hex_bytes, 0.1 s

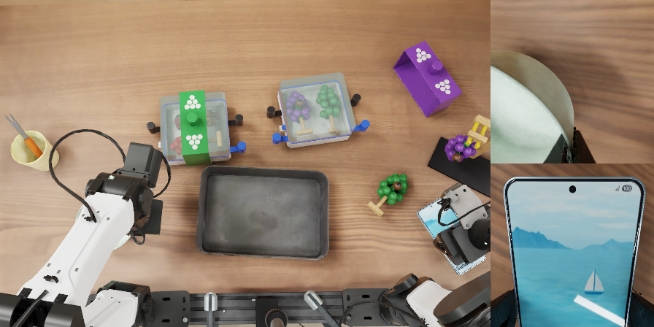R 416 851 114, -13 98 12, 88 5 48, 71. L -233 839 138, -25 97 0, 97 25 -4, 5. Camera 902, -1 95 30, 100 1 0

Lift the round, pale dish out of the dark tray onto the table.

7F380285780080080054480A81F8387EA8127F8FFF
